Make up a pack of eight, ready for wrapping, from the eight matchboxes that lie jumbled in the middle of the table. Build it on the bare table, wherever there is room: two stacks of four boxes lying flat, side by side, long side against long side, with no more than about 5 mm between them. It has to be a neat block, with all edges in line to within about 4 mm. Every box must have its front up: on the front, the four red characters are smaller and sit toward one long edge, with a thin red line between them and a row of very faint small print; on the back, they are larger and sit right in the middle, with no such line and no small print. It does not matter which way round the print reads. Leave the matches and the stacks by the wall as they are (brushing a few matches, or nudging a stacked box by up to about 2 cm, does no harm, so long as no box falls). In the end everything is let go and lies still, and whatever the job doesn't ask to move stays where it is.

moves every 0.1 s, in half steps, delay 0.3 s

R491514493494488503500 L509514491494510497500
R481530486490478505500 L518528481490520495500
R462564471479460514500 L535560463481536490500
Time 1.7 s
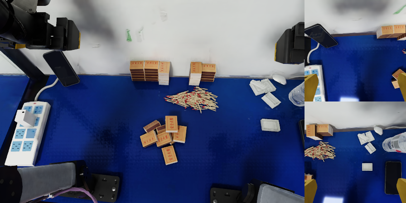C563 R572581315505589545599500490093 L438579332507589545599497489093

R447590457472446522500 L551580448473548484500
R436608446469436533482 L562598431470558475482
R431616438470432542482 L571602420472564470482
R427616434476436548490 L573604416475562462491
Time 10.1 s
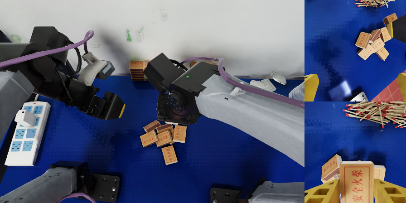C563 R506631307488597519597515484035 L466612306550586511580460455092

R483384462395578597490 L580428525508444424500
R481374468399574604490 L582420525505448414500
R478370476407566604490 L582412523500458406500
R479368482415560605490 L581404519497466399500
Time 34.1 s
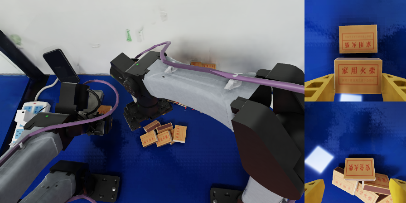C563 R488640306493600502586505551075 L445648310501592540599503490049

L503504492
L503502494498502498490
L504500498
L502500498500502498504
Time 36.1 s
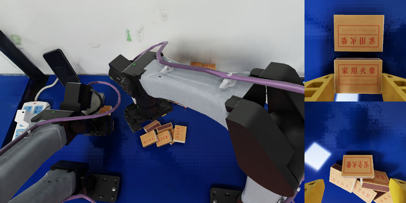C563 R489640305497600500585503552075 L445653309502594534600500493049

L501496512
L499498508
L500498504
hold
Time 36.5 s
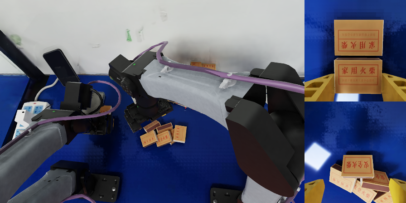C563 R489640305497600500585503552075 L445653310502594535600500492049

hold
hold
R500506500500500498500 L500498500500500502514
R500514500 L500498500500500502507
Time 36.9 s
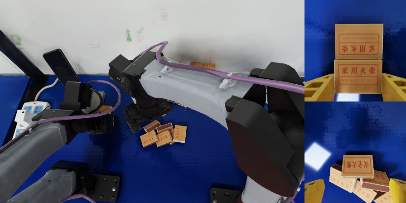C563 R489640305497600500585503552075 L445653311502593536600501492049

R500526500496500496500 L500500496498500502523
R502534502495500494500 L499500494498500502517
R504540500493500491500 L497488488496500502511
R502540500495500494500 L498474482494500501500
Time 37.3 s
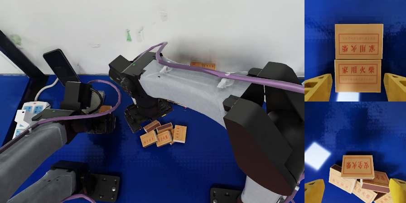C563 R489641305497600500585502552075 L445653311502593536600501492059

R500532500496500496500 L493450489496500502500
R500528500496500496500 L490426503500500500500
R502524498 L475416530504498498517
R502520498496500496500 L462416543504496498517
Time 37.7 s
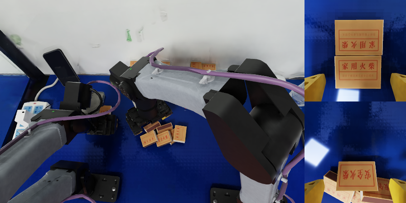C563 R489647304502600496585501552075 L445653310502594535600501492075

R502510498 L456428550502498498509
R502506498 L458440551500502498500
R502502498500500500480 L469458537
R502502498500500500480 L478468526498506498500
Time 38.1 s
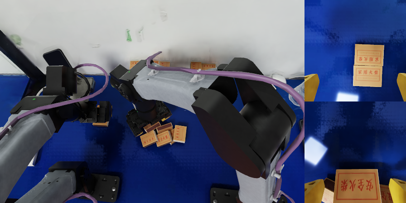C563 R489651304504600494585500552075 L440639318500591541600501497092

R502502498500500500476 L493480511498506498500
R502502498500500498486 L500488500
R504498496498500498492 L504494496
R506496497498500498493 L504494494
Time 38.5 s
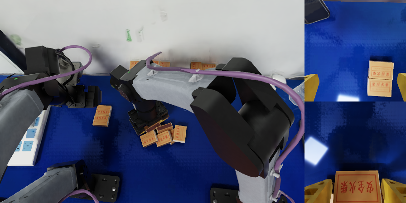C563 R489651304504600494585500552052 L433632325500591542600501498092

R506480499496500496493 L507492493496496498500
R504464500494500496490 L507492489496492496500
R502444498486510499490 L526484478502482496500
R507438491476520502490 L541476465506470495500
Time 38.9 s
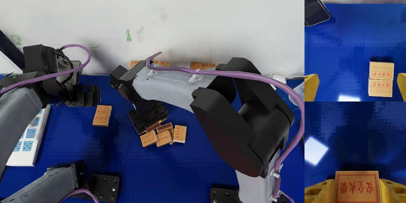C563 R489651305504600494585500552049 L433632325500591542600501496092

R520442478457540506504 L569464450519464490500
R527448466441556509500 L576466432521456486500
R532450455425574514490 L587470419524456472500
R528446448414586519490 L591468419529456460500
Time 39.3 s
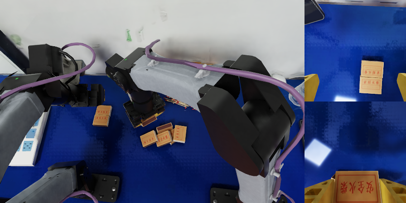C563 R486644307501600494586502551049 L437630324501590544600499499092

R527438444406598524490 L597464418529458440500
R523430446399604528504 L601458424527462424500
R523426446395608531500 L596456432514462409500
R525420442391608535490 L595454440504462400500
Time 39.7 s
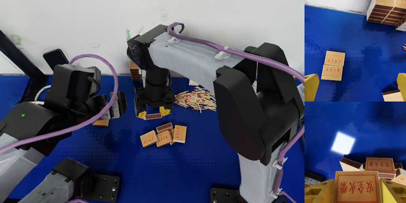C563 R491636307482593467597522511049 L460620312514579560598481502092

R521410448398602538490 L592454452493462397500
R516398455406596540490 L596450460487464395500
R511402463419582537504 L582456481486464408500
R509412469427572536500 L573466494484468424500
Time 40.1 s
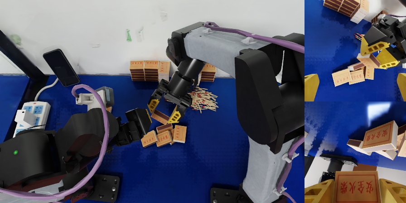C563 R497631304448568449582525449049 L481614296544564562582443500092

R506430474443552527490 L551482512490472451500
R504444478458538523490 L532492521495478467500
R499454486473524516490 L516494521500484478500
R497460486479516510504 L506494519501486484500
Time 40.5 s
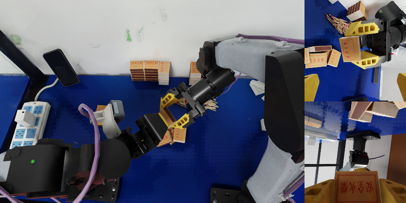C563 R501624300422543455555513417049 L493611290560552561558419511092

R497464488485512509500 L501494516503488488500
R499468486487510507490 L499496512503490492500
R499470486487508507490 L497498512503490492500
R499472486489508507490 L495500512503490494500
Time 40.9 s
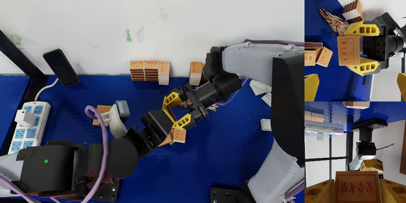C563 R501620299414533461543505410049 L498611291562548562549414517092

R501476488490506505504 L495500512503490494500
R501482490490504503500 L495500510502490496500
R501490494492502501490 L495496508502492496500
R501496494 L497496506
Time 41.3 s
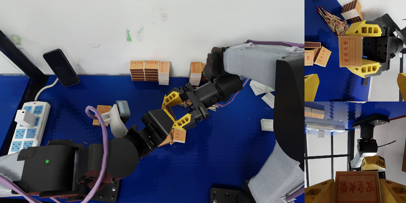C563 R501618299412530463541504409049 L498611291562547563547414517092

R502500496
R502502498500500498504
hold
R500502500502500500490
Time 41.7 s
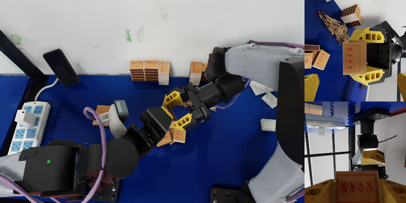C563 R501616298411527463539502408049 L497610292561545566545413518092

hold
hold
R500504502502498500504
hold
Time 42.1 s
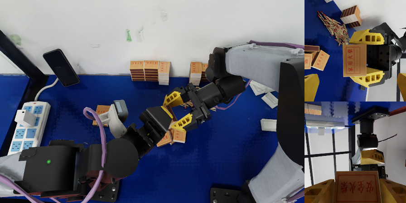C563 R501616298411527463539500408049 L497610293560545566545412518092

R500502502502500500490
hold
L504508502497502506500
R500502502502500500504 L509514509497502512500
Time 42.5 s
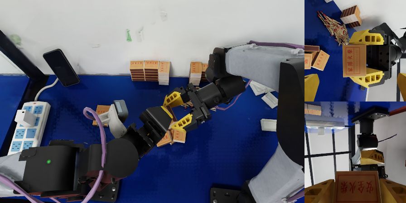C563 R501616297411527463539500408049 L497610293560545566545412518092

L513516515497500516500
R500502502502500500490 L515510517495500514500
L515492507497504506500
L516476501498506498500
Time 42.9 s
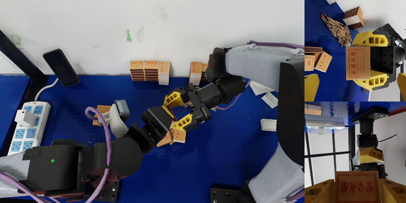C563 R501616297411527463539500408049 L497612293558546567547414519092

R500502502502500500504 L518470498501508494500
L516468497501508492500
R500502500500500500490 L516470497501508492500
L516468497501508492500
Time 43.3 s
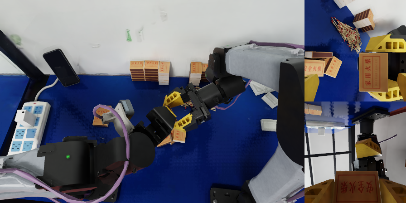C563 R501616298411527463539501408049 L497617296551554567555419523092

L522474504501506490500
R500500500500500500504 L527486512501506492500
L523502518
R500500500500498500490 L520512520500502500500
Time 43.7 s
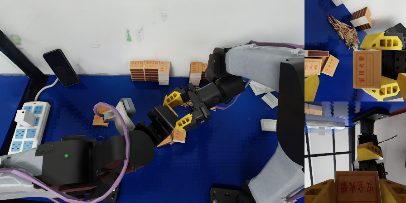C563 R501616298411527463539501408049 L499615296553553566554419522092

L515514511500504502479
L510512503500504502479
R500500500498500498504 L506508499500504500474
L502506496500504498485
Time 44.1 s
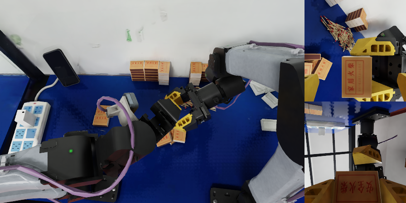C563 R501616298411527463539502408049 L501615299554552566552417522087

R500500500498500498490 L500508496500502500478
L500510498500502502485
L498510498500502502478
R500500500498500498504 L498510498500502502485
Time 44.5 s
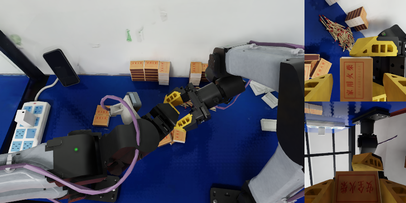C563 R501616298411527463539502408049 L502615299555551566552417521054

L500504498498502500492
R500500500498500500490 L500502498498502500493
L500502498498502500493
L500502498500500500493
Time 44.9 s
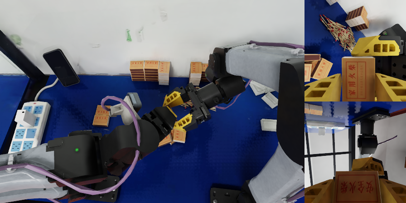C563 R501616298411528463539502408049 L502616299555552566553418521035

R500500500500500500504
hold
R500498500500500500490
R498498500
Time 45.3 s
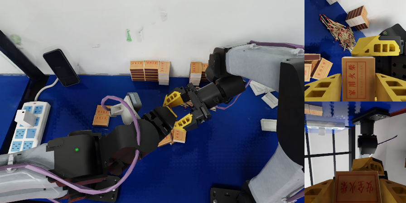C563 R501616298411528463539501408049 L502616299555552566552418521035

R500498500
R500498500500500500504
hold
R500498500500500500490
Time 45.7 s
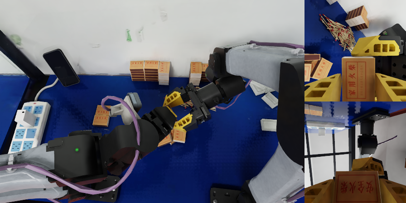C563 R501616298411528463539501408049 L502616299555552566552417521035

hold
R500498500500500500530
R500498500500500500530
R500498500500500500520 L496502500
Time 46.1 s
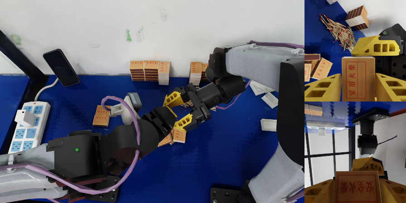C563 R501616298411528463539501408049 L502616299555552566552417521035

L494498499500498502490
L487496493
L479492486498498504504
R500504498504496498500 L453500486493492515500
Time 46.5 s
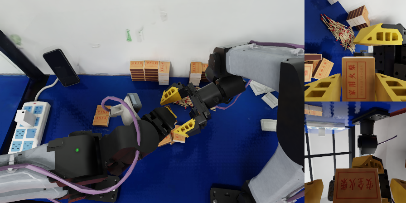C563 R501616298411528463539501408078 L502617299555552566553418521035

R502506496506494497500 L430510494488482527490
R504514494521482488500 L400524518476466542490
R509522493534470479500 L381528534470452550504
R509530491557452467500 L357544554455432558500
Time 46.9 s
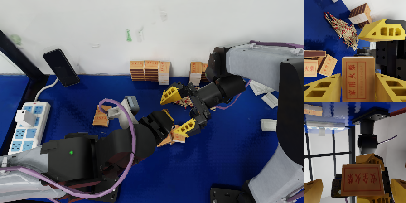C563 R501616298411528463539501408078 L499618297554555564556420522035

R509536489574438460500 L345562555442420563500
R513540491592426454500 L341574551429410560490
R516542501609416451500 L344570543423402554490
R515544515621412450460 L360566540424406540504
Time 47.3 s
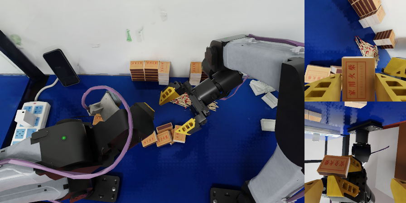C563 R501618298421543457552510415078 L483621304523573565562438548035

R514544527628412453460 L374560539431410528500
R511540537632416459460 L401560528446432518490
R508536543632422463471 L422558519459450513490
R506538543621434468481 L454540500471472508504
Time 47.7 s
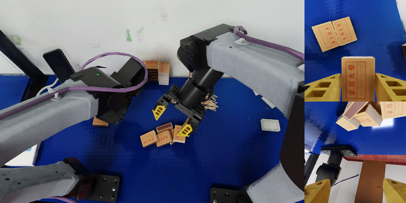C563 R501622293453577458584525453049 L459635316473591532536479591035

R500534546612442475495 L474524496482484504500
R496538550594454482500 L488506495490492501500
R492538549577464487500 L492500495492494501490
R486536551555476491500 L493498493492494501490
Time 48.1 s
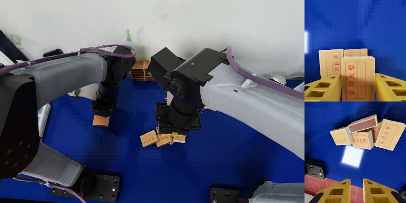C563 R502627290478597492597522506011 L447645320462592506512499599035

R484532549539484493500 L493498493492494501504
R484520547528492498500 L493498493492494501500
R485518539522494498500 L493498493492494501500
R487518531518494498500 L493498493492496501490
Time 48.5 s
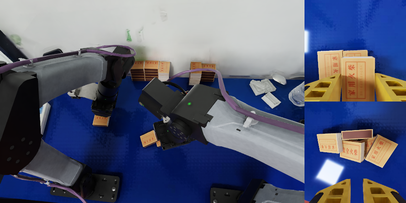C563 R504634290487598514596508528011 L447645321462592506511499599035

R490516527516494499500 L495496490492496503490
R490512525516496499500 L495496488492498503504
R490512525516496501500 L495498488494498503500
R490512525516496501500 L497500490
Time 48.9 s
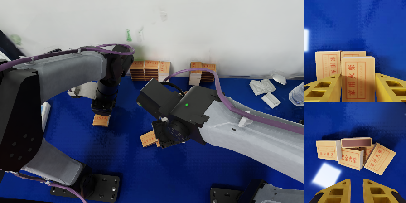C563 R504635292488598518595506530011 L447645321462592504510499600035

R488510521514496501500 L499500494498500502490
R486504519512496503500
R487498515508498505500 L500500498500500500504
R491498511506500504500
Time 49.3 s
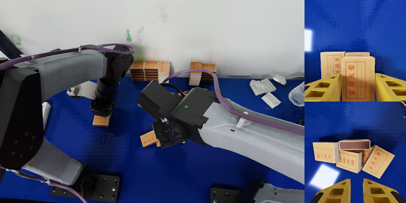C563 R504636293489597521595504531011 L446645320461592501509502600035

R496498506
L500500500500500500490
hold
L500500500500500500504
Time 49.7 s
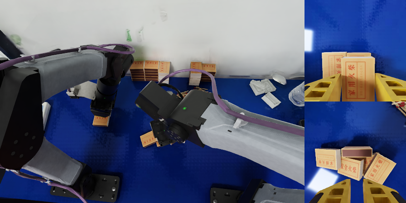C563 R502636295487596525595504532011 L446645320461592501509503600035

hold
hold
L500500500500500500490
R498506500498500500495 L500508504
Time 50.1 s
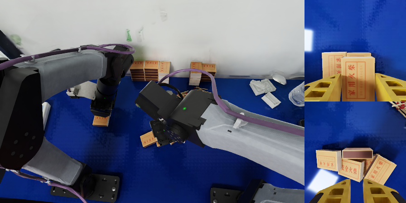C563 R502636296487596526595504532011 L446645320461592501509503600035

R492512501498502500495 L497514506504500498504
R486526503496502498500 L496520506502498498500
R480536504 L494524503
R478540504496500498500 L494524503502498500490
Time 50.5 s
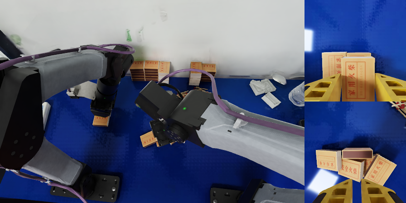C563 R502637296487596525595504532004 L446645320461592501509503600035

R476540504496502498500 L496520502
R478532504 L497514506504500498504
R482524502498502500500 L497512506
R486510503 L498512504
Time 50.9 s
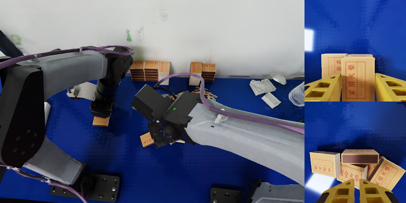C563 R501643296490597522594502533002 L446647319461592500508504600035

R490504501 L498510504504500498490
R492500499 L500508504
R492500499 L499504506504500498504
R494500499 L500502504
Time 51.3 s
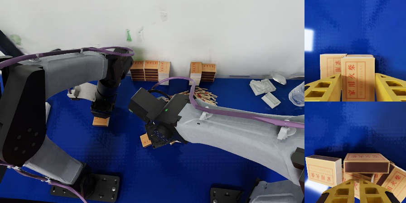C563 R499647296492597521594501533002 L446648319461592500508503600035

R496500502
R498498502 L500498500500502500490
R498496502
R498496502 L500498500500502500504
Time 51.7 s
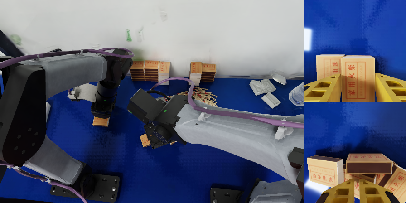C563 R498647296492597521595501533002 L445649320461592501507502600035

R498496502
R498496502
R498496502 L500498500500500500490
R498496502
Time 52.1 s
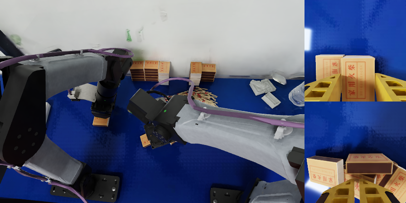C563 R498647296492597521595501532002 L445649320461592501507501600035

R498496502 L500498500500500500504
R495496508 L500498500500500500514
R493496513502500504500 L500498500500500500507
R490498523503500506500 L500498500500500500534
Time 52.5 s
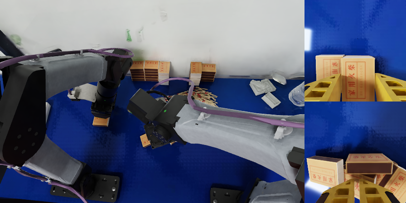C563 R498647296492597521595501532002 L445649320461592501507502600035

R489500531505498508500 L500498500500500500528
R491500535507498509500 L500498500500500500517
R491500537507498509500
R496498528503498506500 L500494496498500502500
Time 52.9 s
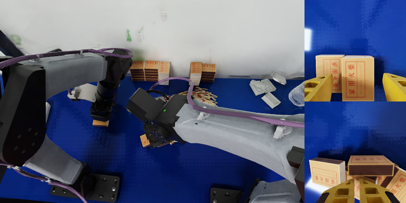C563 R498647297491597522595502532002 L445649320461592501507502600064

R502498520 L499492494
R521478510494488497500 L503476492496500502500
R540460501488478495500 L505458490
R575436492479466492500 L521442494492516497500
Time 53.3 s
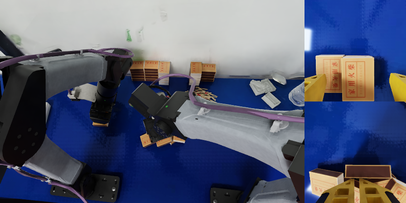C563 R497647301488596525595504531002 L445649320461592501507502600073

R606420477470454493500 L534434497491532493500
R634418459462448501540 L553446490485560489500
R645426442455442506540 L564462479477582484500
R655438429454448522540 L575474470471606482500
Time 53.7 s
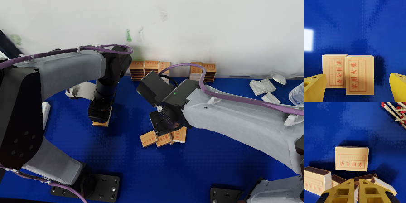C563 R504642304490597520593502537002 L446644320461592501510503599073

R653440423457456536521 L583482465469624481500
R645438426472474552511 L594486460469642481500
R628432433489488561500 L596492456471652482500
R601438442505498561500 L600494456475658482500
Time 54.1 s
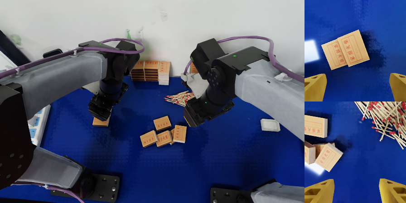C563 R530632304486599503587511547055 L455638319470595508548508587073

R578442452515504556500 L604494461482662480500
R537456463514500543500 L609492465490666479500
R508466475511498533500 L613492467496666476500
R483476483506492527500 L617490468502666474500
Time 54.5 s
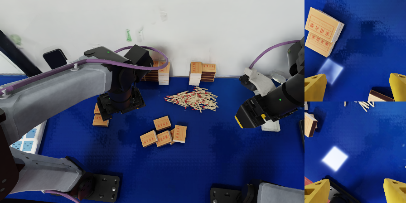C563 R559625298466594499587531538061 L468636313485598510594511531073

R475480486502494522500 L619488468506666472500
R475482488500496520500 L619486468513662471500
R477484488498498518500 L619484468517658469500
R477484488498500518500 L615484472521646468500
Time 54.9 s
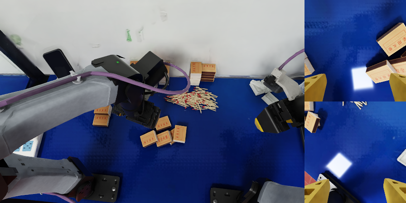C563 R565623296458591505584537540061 L482636307501599510588504453073

R479484488498500518500 L613484473523636468500
R481486490499500514500 L602494479519614469500
R485490493499500510500 L596506480514596475500
R490494495499500506500 L578520485508566483500
